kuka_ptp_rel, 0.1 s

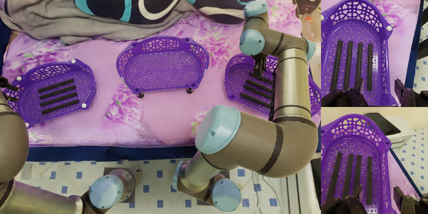R joints 70 -71 89 -93 -122 -84, 508 -425 226, -41 -41 -82, -88 41 23, 56. L joints 134 -61 69 -77 -107 -65, 389 681 239, -5 -45 -89, -92 -33 22, 57. Camera 121 1 1034, 27 3 -96, 2 -100 -3

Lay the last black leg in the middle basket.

R: PTP_REL {A1 -0.06, A2 0.11, A3 0.06, A4 -0.19, A5 -0.02, A6 -0.07}
R: GRIP(56.2)
L: GRIP(56.2)
